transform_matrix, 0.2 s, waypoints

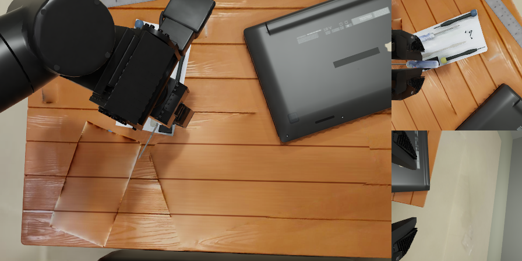R 493 -345 183, 81 20 -56, 25 -97 3, 82. L 392 103 62, 0 0 -100, -46 -89 0, 14. Camera 284 -1 836, 10 7 -99, 2 -100 -7
right matrix: 0.532 0.255 0.808 0.493 0.166 -0.967 0.196 -0.345 0.831 0.030 -0.556 0.183; gripper: 0.082
left matrix: 0.888 -0.461 -0.001 0.392 -0.461 -0.888 0.003 0.103 -0.002 -0.002 -1.000 0.062; gripper: 0.014

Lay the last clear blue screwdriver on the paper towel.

left matrix: 0.973 -0.230 -0.002 0.435 -0.230 -0.973 0.002 0.124 -0.002 -0.001 -1.000 0.056; gripper: 0.000
